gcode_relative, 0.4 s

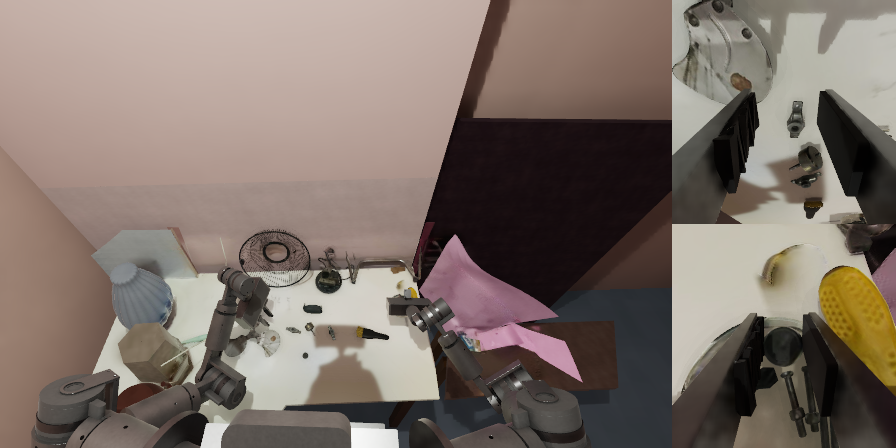R 599 -319 32, 70 0 -71, 0 -100 -1, 21. L 463 218 88, -6 -30 -95, 98 -21 0, 32. Camera -86 -64 1299, 65 2 -76, 3 -100 -1

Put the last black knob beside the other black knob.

T1 G91 G1 X-6.2 Y54.9 Z57.9 A-0.3 B0.1 C12.4 S18.3
T2 G91 G1 X0.0 Y0.0 Z0.0 A0.0 B0.0 C0.0 S31.8
